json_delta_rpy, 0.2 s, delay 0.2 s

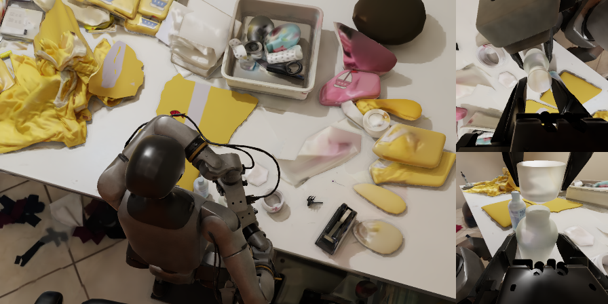R 136 -122 60, 66 71 -25, 74 -68 1, 60. L 139 -119 137, 1 1 -100, -50 86 0, 36. Camera -420 -282 1559, 42 13 -90, 29 -96 0

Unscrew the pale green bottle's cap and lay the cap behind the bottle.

{"right": {"position": {"x": -1.4, "y": -0.2, "z": -2.2}, "rotation": {"roll": -0.1, "pitch": 0.7, "yaw": 0.2}, "grip": 1.00}, "left": {"position": {"x": 22.6, "y": 1.0, "z": -2.0}, "rotation": {"roll": -0.1, "pitch": -0.1, "yaw": 7.1}, "grip": 0.27}}
